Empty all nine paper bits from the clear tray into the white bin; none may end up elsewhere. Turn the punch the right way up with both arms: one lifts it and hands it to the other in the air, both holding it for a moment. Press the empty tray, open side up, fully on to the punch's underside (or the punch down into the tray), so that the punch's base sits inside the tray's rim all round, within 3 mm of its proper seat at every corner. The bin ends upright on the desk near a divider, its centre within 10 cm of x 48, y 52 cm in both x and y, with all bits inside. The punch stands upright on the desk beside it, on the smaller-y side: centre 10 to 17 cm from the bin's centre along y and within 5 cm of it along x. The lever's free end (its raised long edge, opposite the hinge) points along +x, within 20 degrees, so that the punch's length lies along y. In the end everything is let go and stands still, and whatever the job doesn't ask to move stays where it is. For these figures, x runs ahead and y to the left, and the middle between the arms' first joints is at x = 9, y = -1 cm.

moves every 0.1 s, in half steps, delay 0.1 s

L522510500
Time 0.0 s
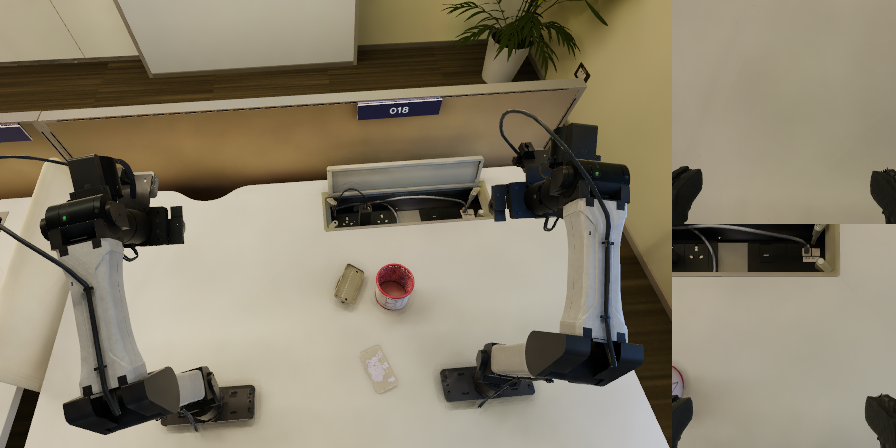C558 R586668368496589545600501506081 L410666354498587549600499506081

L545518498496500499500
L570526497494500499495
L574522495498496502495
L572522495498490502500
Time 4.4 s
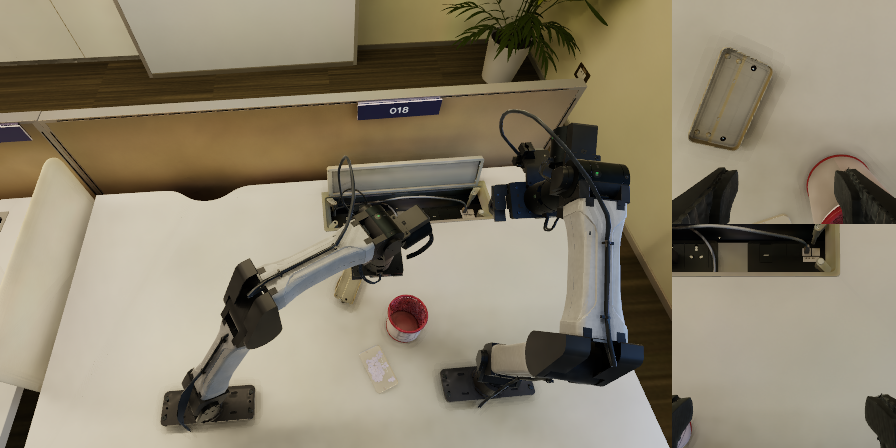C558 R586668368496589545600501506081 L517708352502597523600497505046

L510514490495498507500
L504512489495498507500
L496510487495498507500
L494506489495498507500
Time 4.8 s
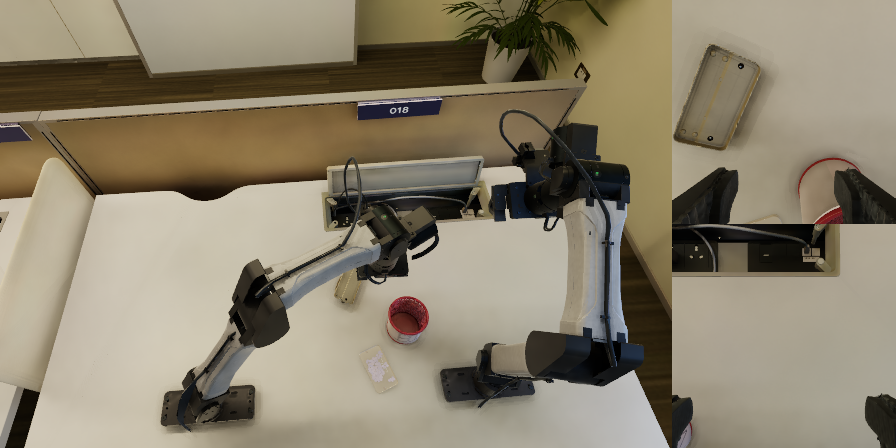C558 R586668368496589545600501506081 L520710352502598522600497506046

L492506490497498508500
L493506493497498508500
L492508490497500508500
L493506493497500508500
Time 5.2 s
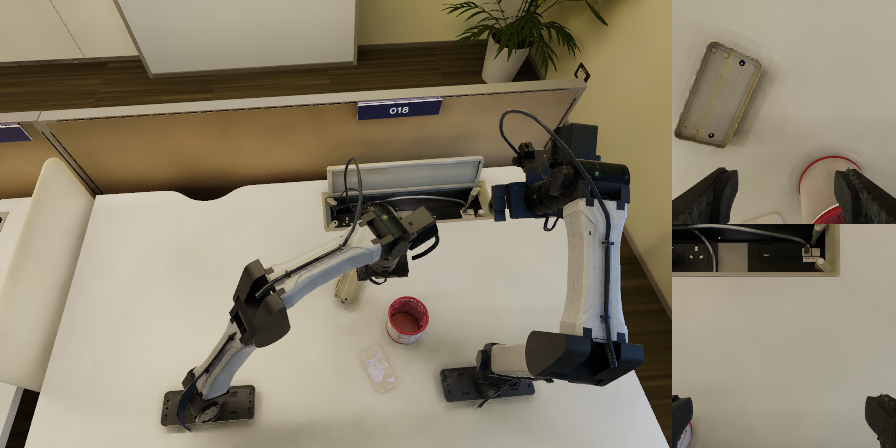C558 R586668368496589545600501506081 L520710351501598521600498506046

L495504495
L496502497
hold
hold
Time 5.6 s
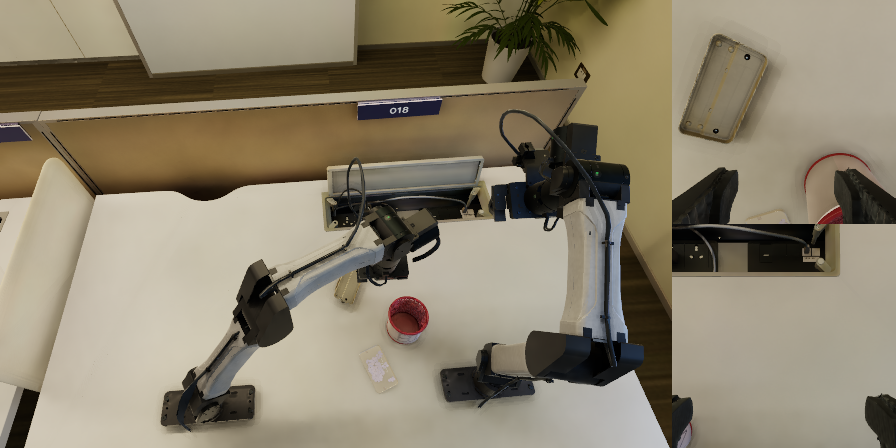C558 R586668368496589545600501506081 L519710350498598519600500506046

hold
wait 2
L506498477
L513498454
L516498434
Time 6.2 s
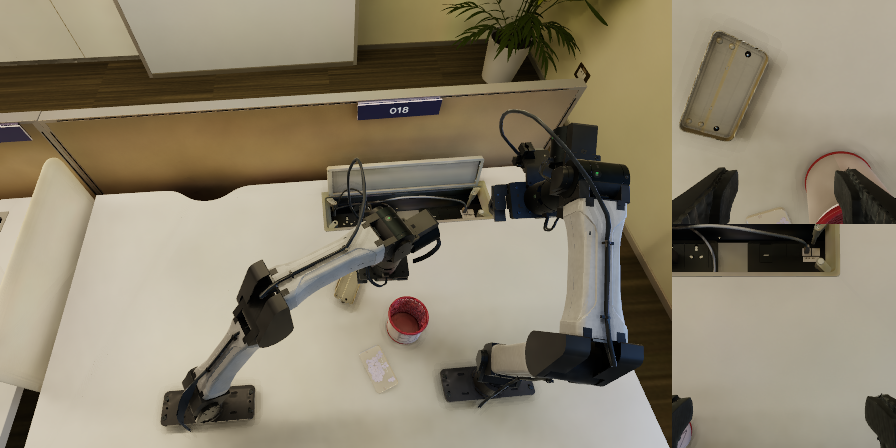C558 R586668368496589545600501506081 L520711348498598519600501506046

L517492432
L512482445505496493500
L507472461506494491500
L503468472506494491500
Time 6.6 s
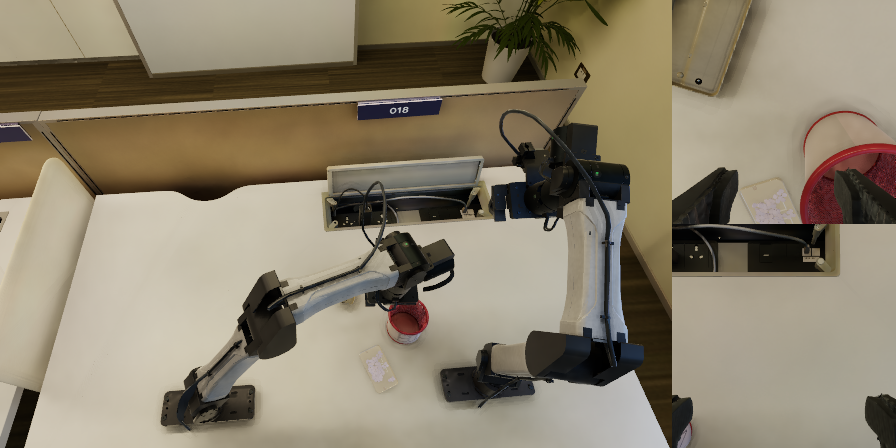C558 R586668368496589545600501506081 L523715336495598517600505504046

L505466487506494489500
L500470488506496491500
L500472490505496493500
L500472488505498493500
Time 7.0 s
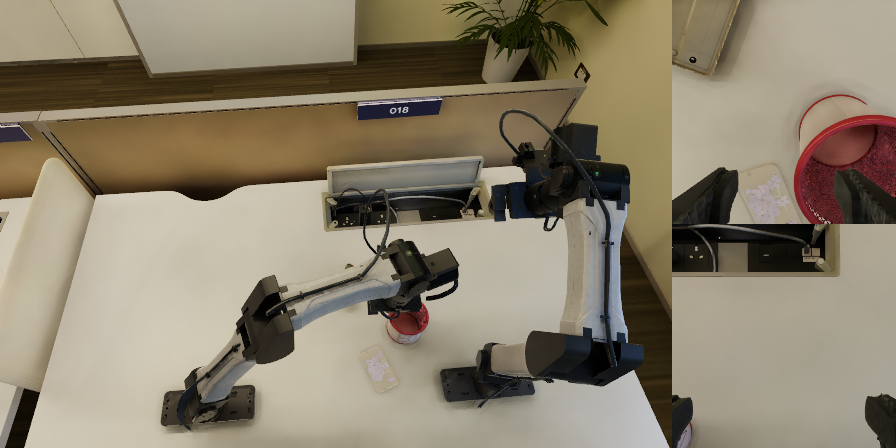C558 R586668368496589545600501506081 L524714333496598518600503506046

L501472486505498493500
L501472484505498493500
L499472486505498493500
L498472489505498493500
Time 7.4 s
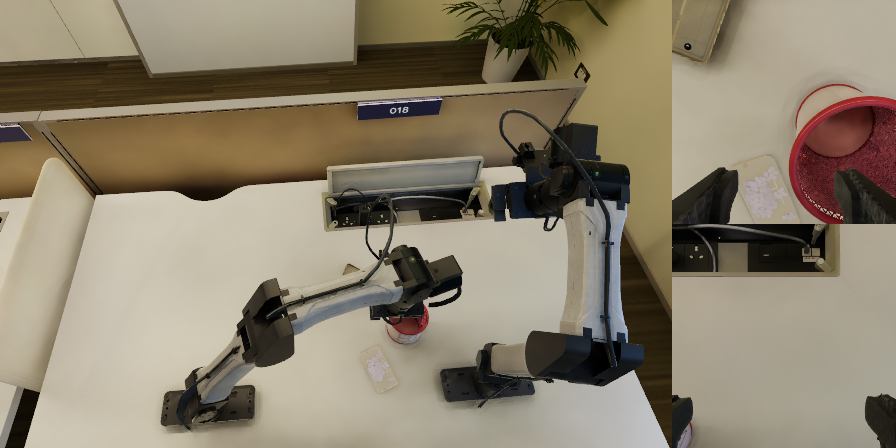C558 R586668368496589545600501506081 L525714330496598518600503506046

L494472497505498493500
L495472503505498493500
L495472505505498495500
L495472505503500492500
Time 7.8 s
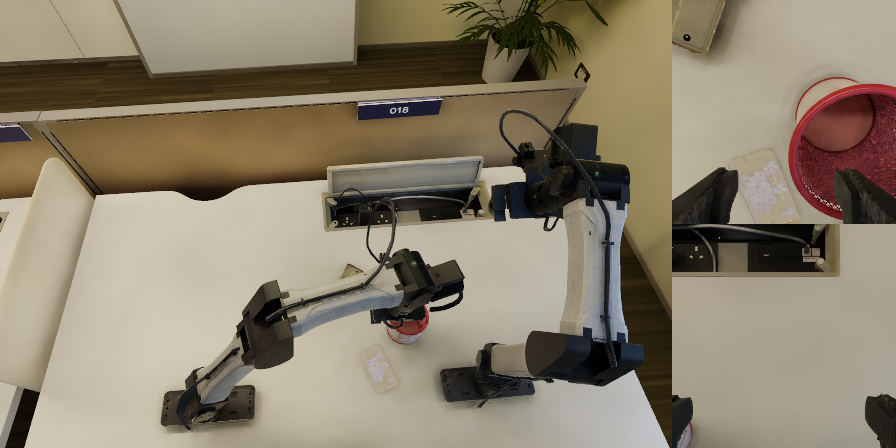C558 R586668368496589545600501506081 L525714329496598519600503506046

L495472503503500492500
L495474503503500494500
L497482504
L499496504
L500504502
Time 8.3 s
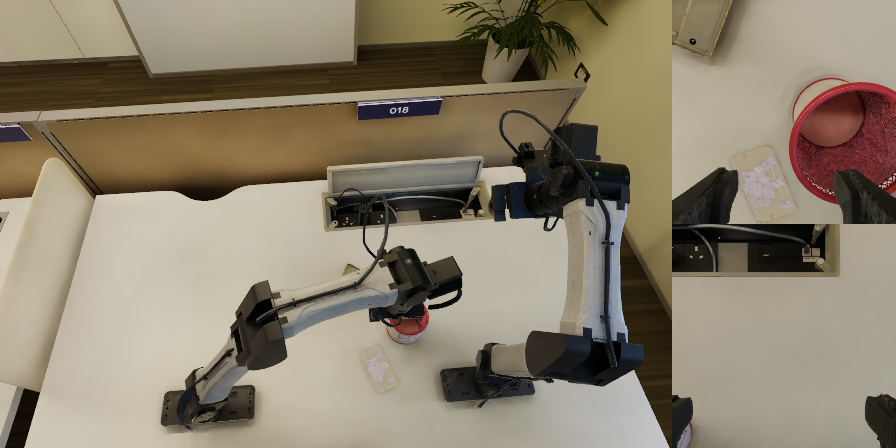C558 R586668368496589545600501506081 L524710329499598520600500506046

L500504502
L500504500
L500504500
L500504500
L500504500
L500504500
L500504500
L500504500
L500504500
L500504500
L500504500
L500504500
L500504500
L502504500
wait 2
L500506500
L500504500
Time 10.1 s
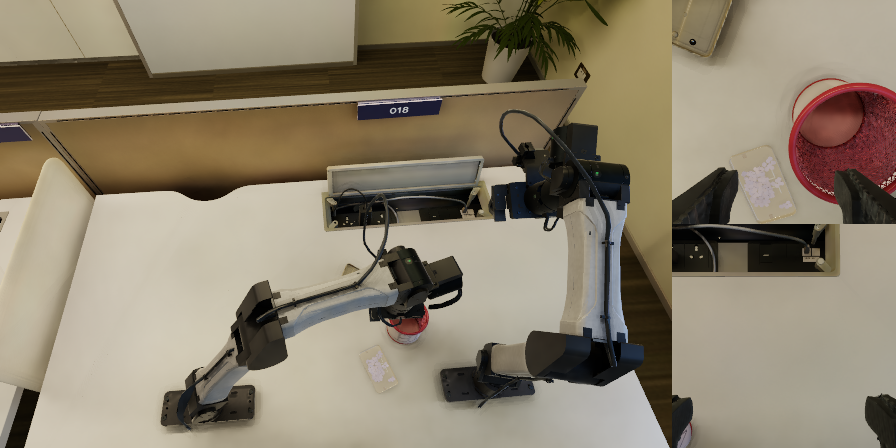C558 R586668368496589545600501506081 L525710329499598520600500506046

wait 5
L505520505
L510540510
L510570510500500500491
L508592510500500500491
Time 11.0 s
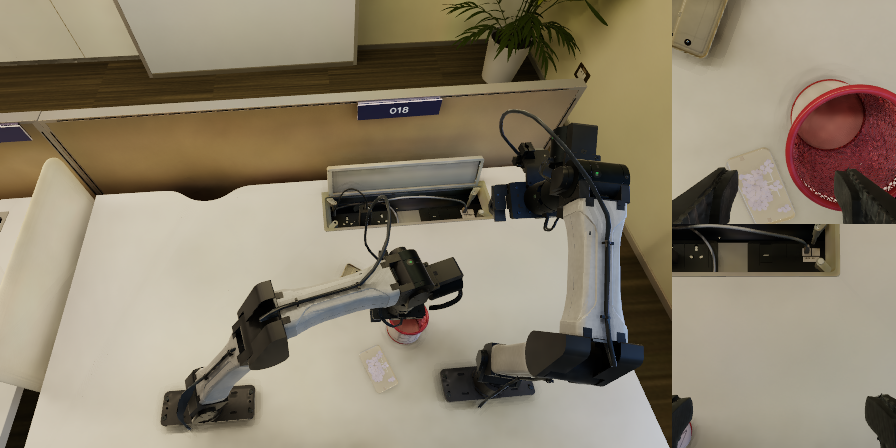C558 R586668368496589545600501506081 L525714330498598520600501506042

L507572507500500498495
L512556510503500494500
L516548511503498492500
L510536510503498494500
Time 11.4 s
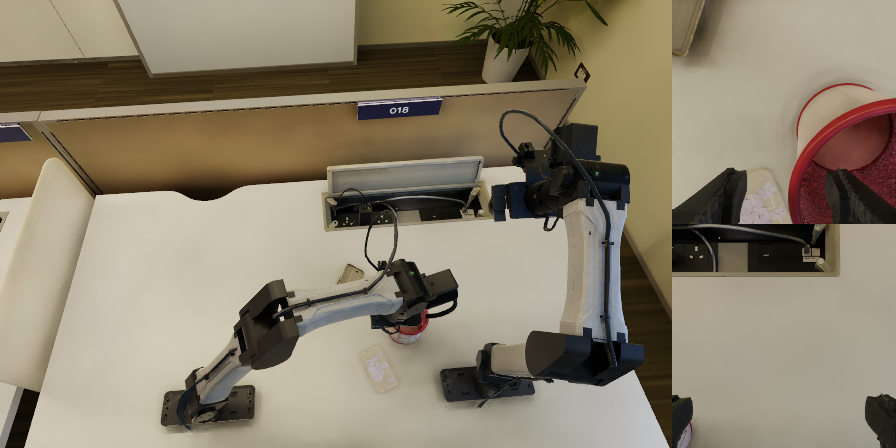C558 R586668368496589545600501506081 L525724330496598519600503506038

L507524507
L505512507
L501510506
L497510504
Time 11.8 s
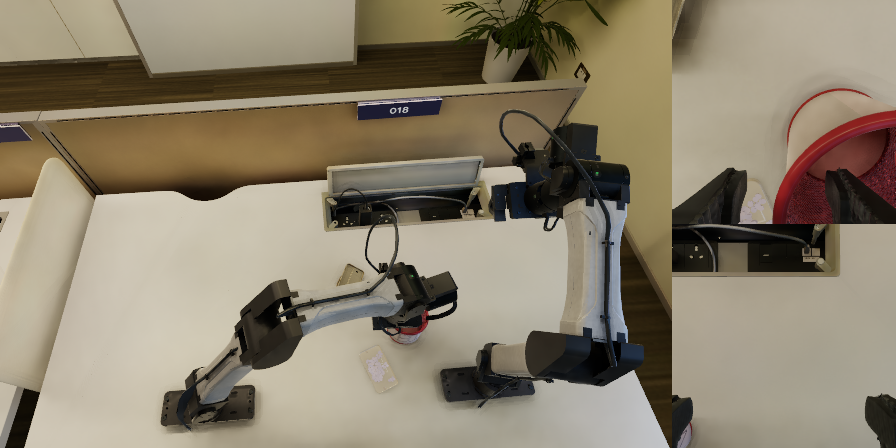C558 R586668368496589545600501506081 L526726330498598520600501506038

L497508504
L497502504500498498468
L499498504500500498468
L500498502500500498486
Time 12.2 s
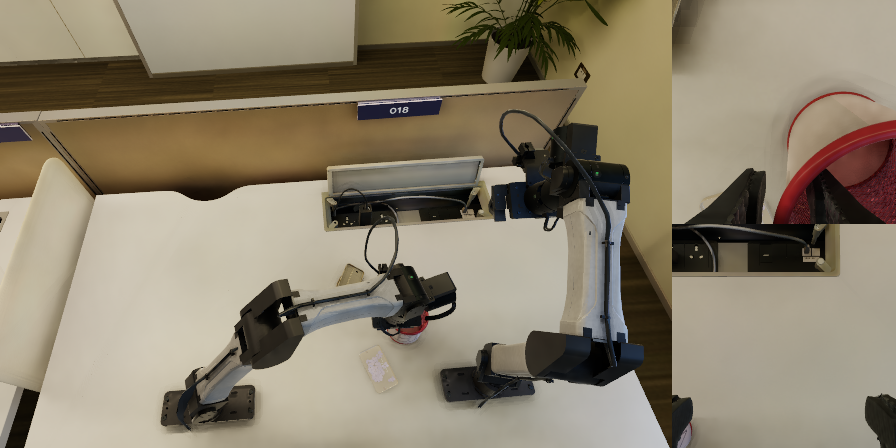C558 R586668368496589545600501506081 L526728331498598520600501506009

hold
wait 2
L498478500
L500458500
L500428500
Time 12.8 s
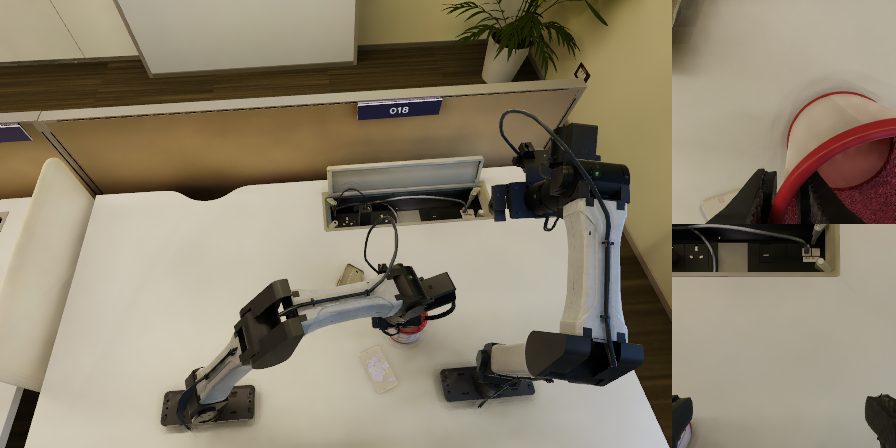C558 R586668368496589545600501506081 L526728331498598520600501506009

L500398500
L502400498
L493420493
L486454489497500508500
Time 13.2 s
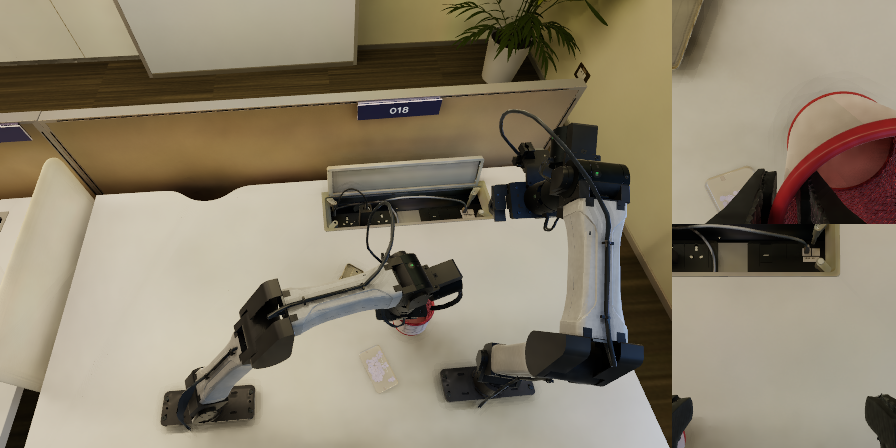C558 R586668368496589545600501506081 L528714332502598522600497506009

L486476489497500508500
L491490492497500506500
L495498493
L499498496
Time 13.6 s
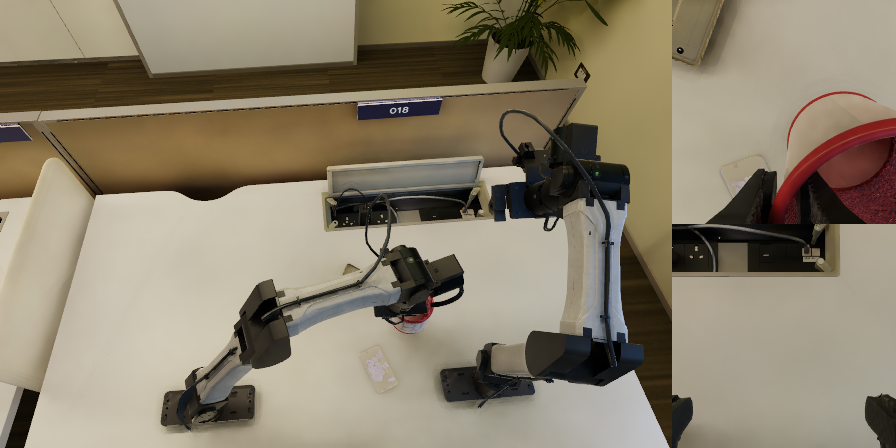C558 R586668368496589545600501506081 L526711331500598521600499506009

L501498496
L503498496
L503498496
L503498496
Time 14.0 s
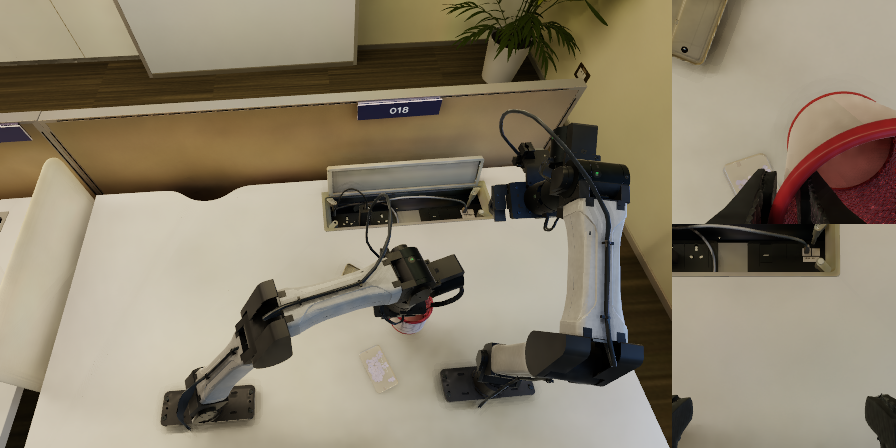C558 R586668368496589545600501506081 L526711331498598521600500506009

L503498496
L503500496
hold
hold
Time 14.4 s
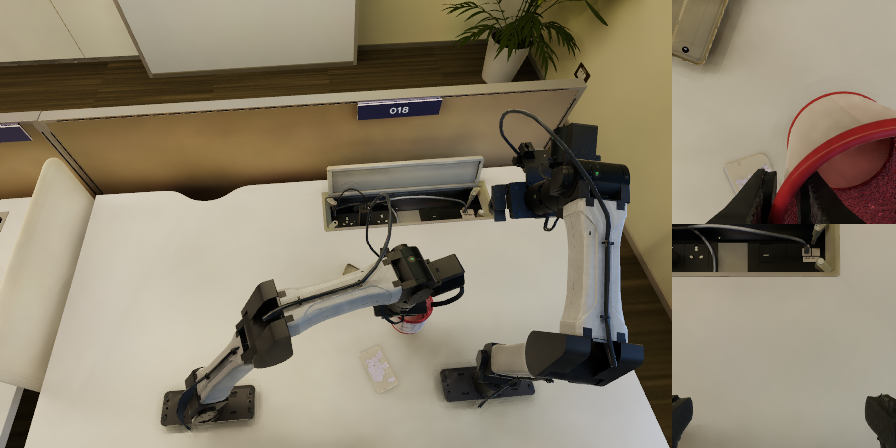C558 R586668368496589545600501506081 L526711331499598521600500506009

R482514497497502504500 L477502504
R463526493495504505500 L453502510
R443538489492508509500 L428498513
R433536488492510511500 L420474524502502490500
R435534488494516511500 L424460529505502485500
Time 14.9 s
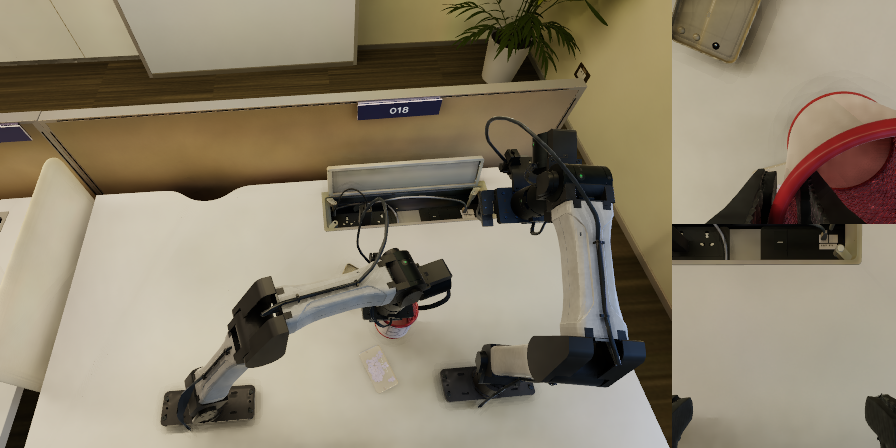C558 R578674366492591540600506507081 L515717332491598517599508508009

R459522492497516508500 L454460520507504483500
R458522494496518509500 L454472518506506487500
R452524493496518509500 L446484516504506489500
R435534490494516511500 L425488519503506492500
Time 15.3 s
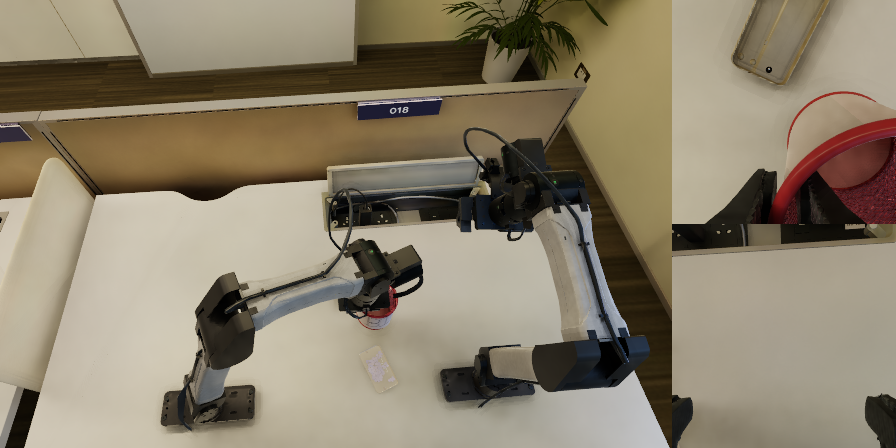C558 R569679365489593536599511502081 L505714334494598518600504508009

R451524491494514509500 L441480520504504491500
R452524493496518509500 L445476520506506489500
R448526494494518509500 L442480518504508489500
R433538490492516511500 L423484518503508492500
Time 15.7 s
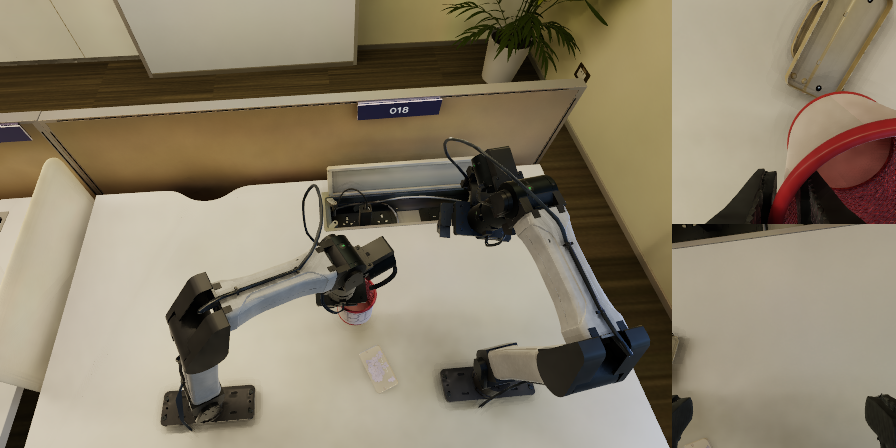C558 R559685363486594532599516497081 L494714337495598518600503508009

R450526495494516509500 L440482517503506492500
R452530497492518509495 L442482516506506491500
R445536498492518511495 L438486515503508492500
R432546494488516510500 L422490514503508492500
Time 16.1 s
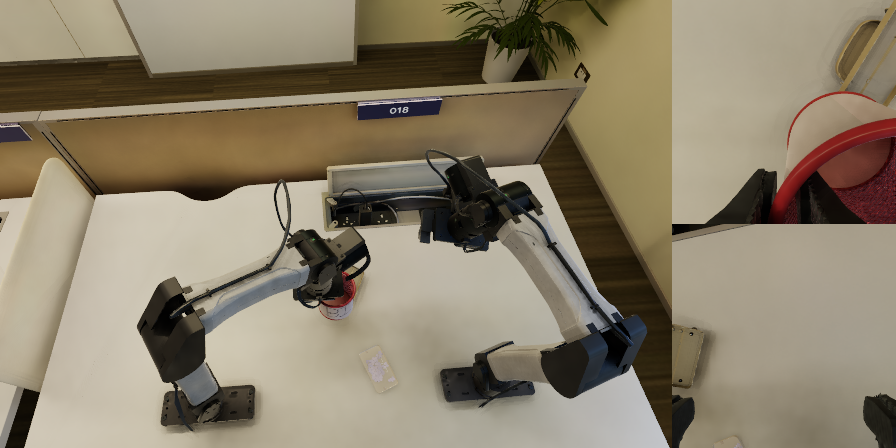C558 R550689361482594529597521492077 L482713340495598518600503509009

R448538496490514508500 L438486515503506492500
R447534498492514509500 L441486513505508493500
R442538495492516511500 L439488513505510495500
R430546491490514512500 L422494514503510494500
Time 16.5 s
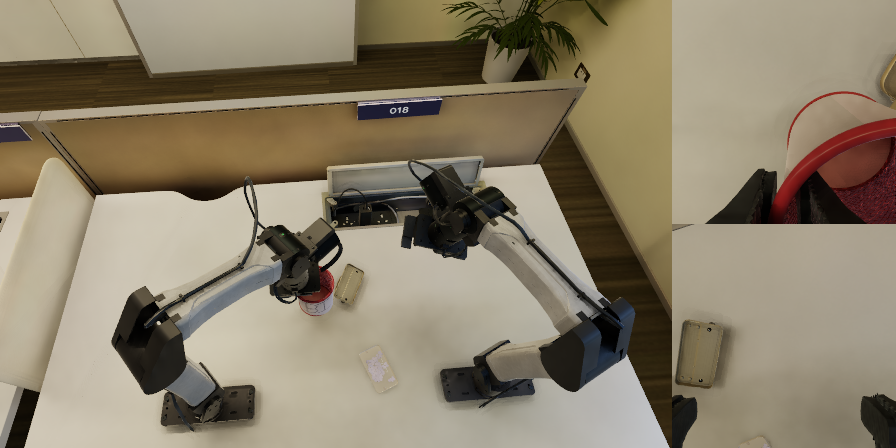C558 R541695360480595525596524486077 L470712343496598518600502510009

R446540494490512510500 L439490513505508495500
R446540496492514511500 L441490511505510495500
R440542495492514513500 L441492513505512495500
R428552491490512512500 L424494516503510494500
